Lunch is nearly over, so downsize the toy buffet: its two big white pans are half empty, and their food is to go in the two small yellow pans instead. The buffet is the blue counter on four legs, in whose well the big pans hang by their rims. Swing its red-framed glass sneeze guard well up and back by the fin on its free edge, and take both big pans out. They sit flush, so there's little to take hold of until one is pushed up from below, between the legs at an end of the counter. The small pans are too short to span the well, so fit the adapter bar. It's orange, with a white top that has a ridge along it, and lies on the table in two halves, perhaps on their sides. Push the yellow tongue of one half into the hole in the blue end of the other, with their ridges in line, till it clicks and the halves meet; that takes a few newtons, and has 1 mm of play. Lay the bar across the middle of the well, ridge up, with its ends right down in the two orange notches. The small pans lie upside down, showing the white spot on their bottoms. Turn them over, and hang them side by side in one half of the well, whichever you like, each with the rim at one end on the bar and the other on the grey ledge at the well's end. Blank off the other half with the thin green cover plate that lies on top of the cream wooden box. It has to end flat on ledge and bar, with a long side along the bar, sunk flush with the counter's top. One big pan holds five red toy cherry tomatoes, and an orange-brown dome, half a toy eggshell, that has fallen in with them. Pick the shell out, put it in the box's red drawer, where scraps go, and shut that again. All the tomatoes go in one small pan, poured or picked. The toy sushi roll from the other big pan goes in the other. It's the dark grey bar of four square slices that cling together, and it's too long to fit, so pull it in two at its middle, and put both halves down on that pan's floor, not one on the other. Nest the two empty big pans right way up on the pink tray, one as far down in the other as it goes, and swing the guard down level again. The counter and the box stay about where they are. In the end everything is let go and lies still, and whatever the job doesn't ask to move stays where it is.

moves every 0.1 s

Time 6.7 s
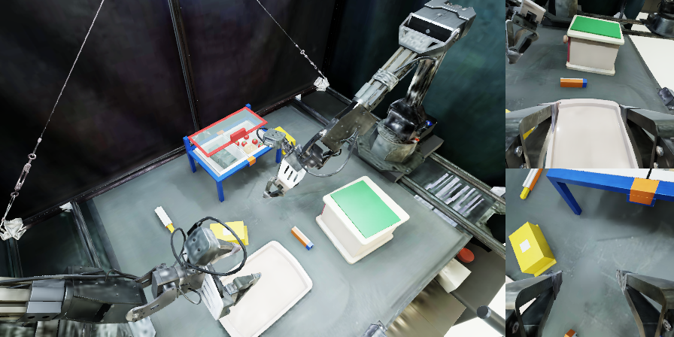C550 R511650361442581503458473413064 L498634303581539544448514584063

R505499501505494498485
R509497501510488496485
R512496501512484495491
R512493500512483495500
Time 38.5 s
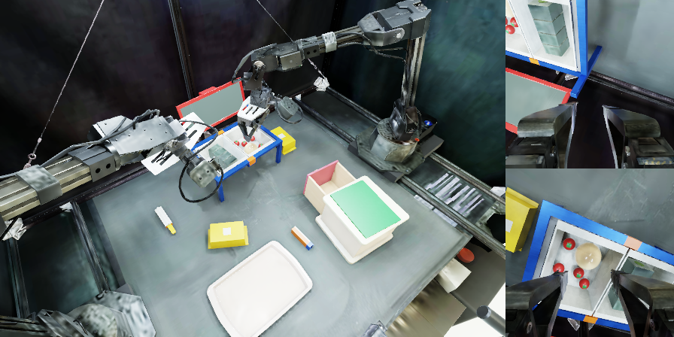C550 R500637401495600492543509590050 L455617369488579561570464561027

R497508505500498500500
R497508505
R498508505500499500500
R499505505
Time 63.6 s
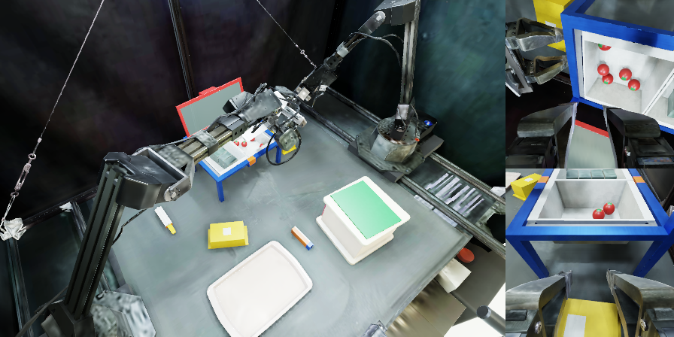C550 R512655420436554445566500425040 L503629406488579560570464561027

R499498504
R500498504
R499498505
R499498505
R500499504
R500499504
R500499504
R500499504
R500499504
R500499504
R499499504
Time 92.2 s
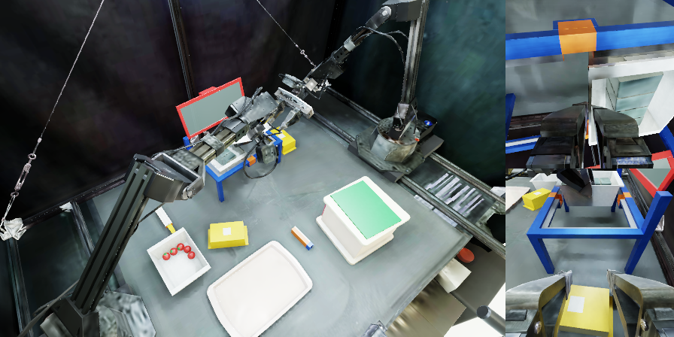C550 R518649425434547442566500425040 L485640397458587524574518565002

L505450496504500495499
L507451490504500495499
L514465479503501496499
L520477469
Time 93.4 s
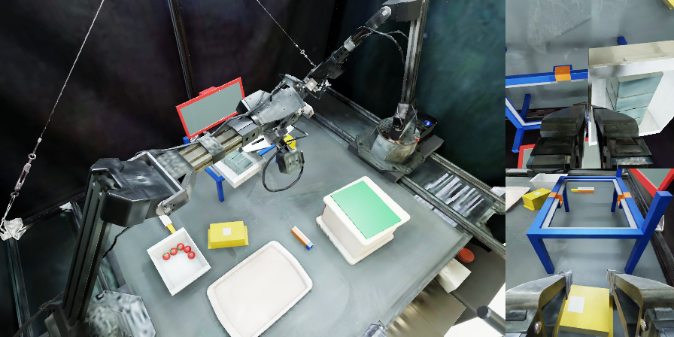C550 R518649425434547442566500425040 L497623373461588528575513565002

L516507461499502501499
L514506470
L513507469
L511510466
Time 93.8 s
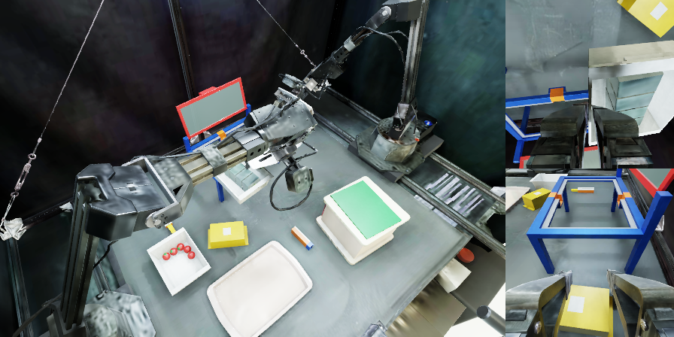C550 R518649425434547442566500425040 L501625362461588528576513564002

L513511460498501501499
L512509469
L512509467
L509510465
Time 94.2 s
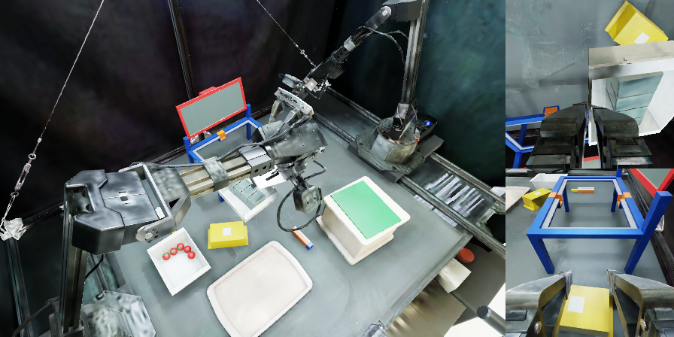C550 R518649425434547442566500425040 L505627351461588527576514563002

L509512459499501502499
L509509468
L508511467499502502499
L506512465
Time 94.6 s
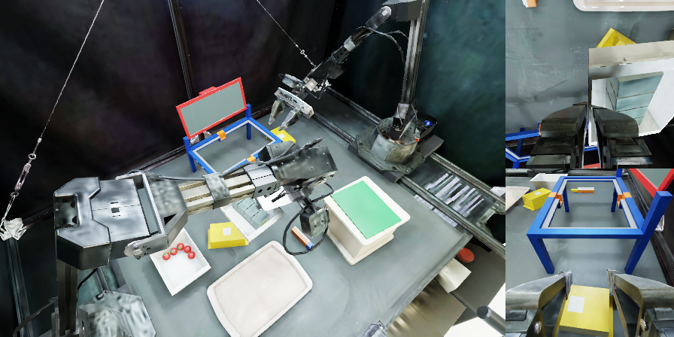C550 R518649425434547442566500425040 L507630340460587527576515563002

L506515460499501501499
L506512468498502501499
L505515468498502502499
L503518467
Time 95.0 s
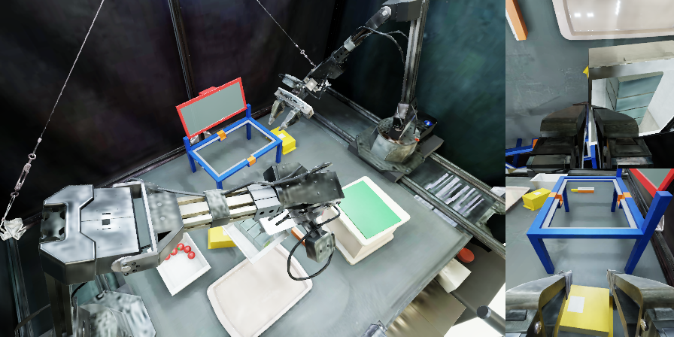C550 R518649425434547442566500425040 L509634329460588527577516562002

L502522462
L504517469
L502519470499503502499
L500522469
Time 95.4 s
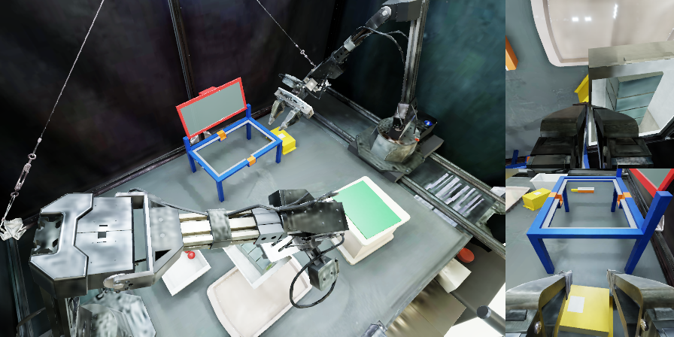C550 R518649425434547442566500425040 L509639319460587527577516561002

L500526464
L501520471
L500524476
L499528481
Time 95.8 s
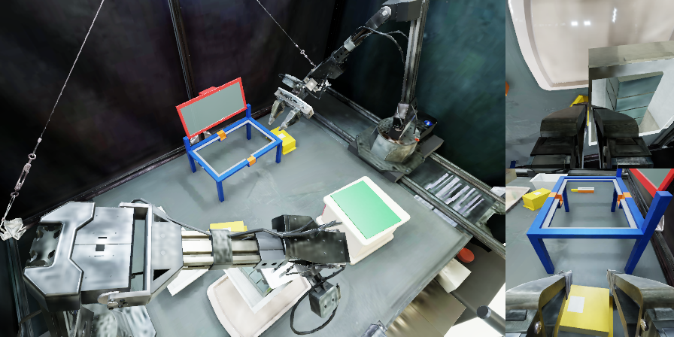C550 R518649425434547442566500425040 L510645310461588528578516561002

L498531483499500503499
L498527485498501504499
L498526490498501504499
L498525494499500503499
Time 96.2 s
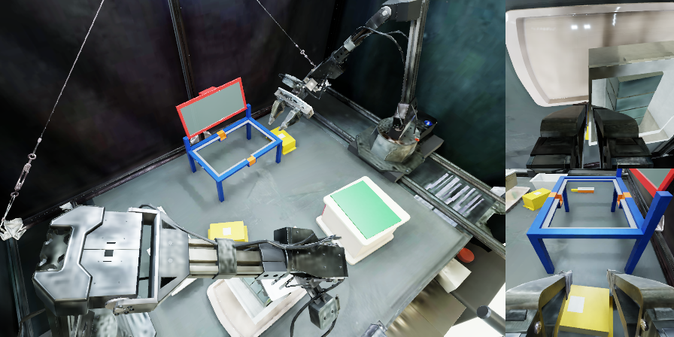C550 R518649425434547442566500425040 L510651307461588527578516560002

L497525496499500503499
L496523496499500504499
L497519496499500504499
L497518496499500504499
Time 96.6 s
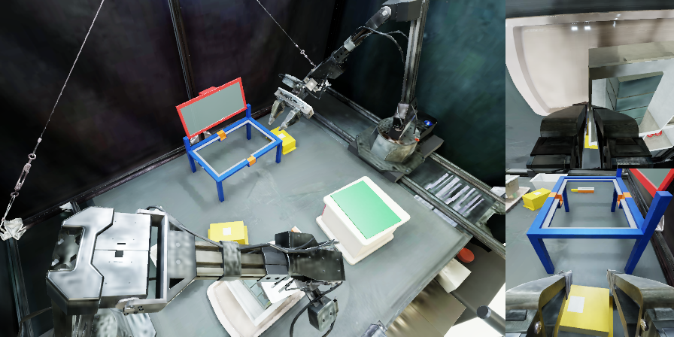C550 R518649425434547442566500425040 L510654307461588527578516560002

L497519496499500503499
L497519496499500503499
L497519497500501503499
L496517497500500504499
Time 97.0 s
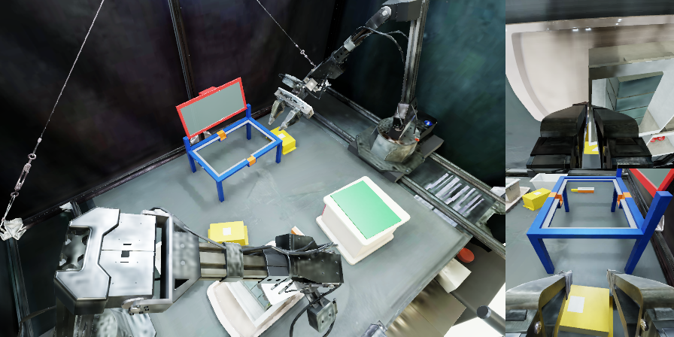C550 R518649425434547442566500425040 L511657307462588527578515560002

L496514496499500504499
L496512496499501504499
L496510496499501504499
L496510496499500504499
L496511496499500504499
L497511496499501503499
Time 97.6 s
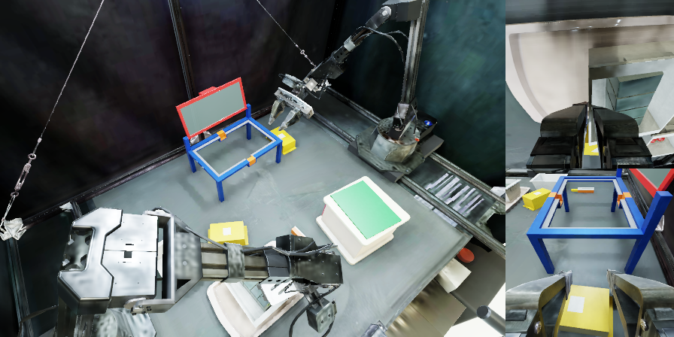C550 R518649425434547442566500425040 L510658307461588527578516560002

L497511496499501503499
L497510496499500503499
L496510496499500504499
L496510496499500504499
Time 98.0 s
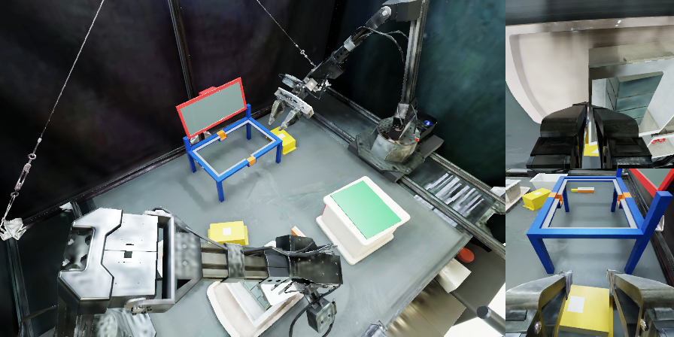C550 R518649425434547442566500425040 L510658307461588527578516560002

L496510496499500504499
L497510497500501504499
L497510497500501503499
L497510496499500503499
L497510496499500503499
L497510496499500504499
L497510496499500504499
L497509496499501503499
L498509496499501503499
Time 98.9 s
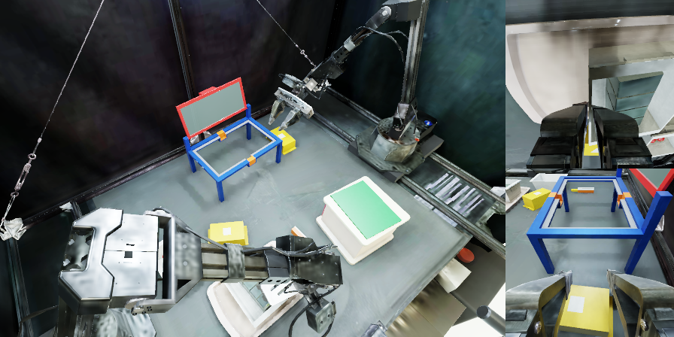C550 R518649425434547442566500425040 L510658307461588527578516560002

L498510496
L497509496499500503499
L497509496499500503499
L497509496499500503499
L497509497500501503499
L498509497500501503499
L498509497499501503499
L497509496499500503515
L497509496499500503515
L497509496499500503511
